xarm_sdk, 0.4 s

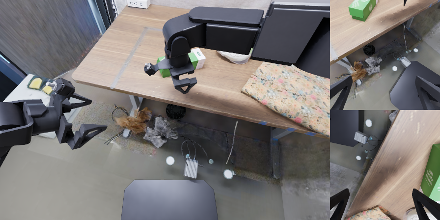R 562 -28 117, 3 -17 -99, 98 22 -1, 99. L 405 222 154, 46 -61 -65, -80 -60 0, 99. Base. Camera 215 26 510, 50 0 -87, 0 -100 0
right.set_servo_cartesian([562.0, -28.0, 117.3, -179.7, 9.7, 102.6])
right.set_gripper_position(844)
left.set_servo_cartesian([404.8, 222.1, 153.5, -180.0, -49.7, -52.9])
left.set_gripper_position(840)
base.move(0.0, 0.0, 0.0)

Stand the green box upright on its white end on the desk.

right.set_servo_cartesian([561.9, -27.9, 117.1, -179.6, 9.7, 102.6])
right.set_gripper_position(842)
left.set_servo_cartesian([404.9, 222.2, 153.4, -179.8, -49.7, -52.9])
base.move(17.6, -9.0, 0.8)
